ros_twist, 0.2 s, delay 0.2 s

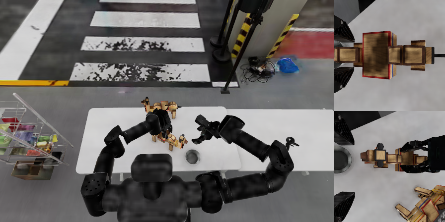R 397 -268 330, 25 41 -88, 85 -52 0, 82. L 463 -93 216, -13 -22 -97, 85 -53 1, 46. Camera -94 -38 1429, 53 -4 -85, -4 -100 2

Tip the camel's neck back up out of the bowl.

right_twist: {linear: {x: 0.001, y: -0.004, z: 0.004}, angular: {x: 0.01, y: 0.00, z: -0.01}}
right_gripper: {position: 0.082}
left_twist: {linear: {x: 0.009, y: 0.121, z: 0.084}, angular: {x: 0.00, y: 0.00, z: 0.00}}
left_gripper: {position: 0.047}
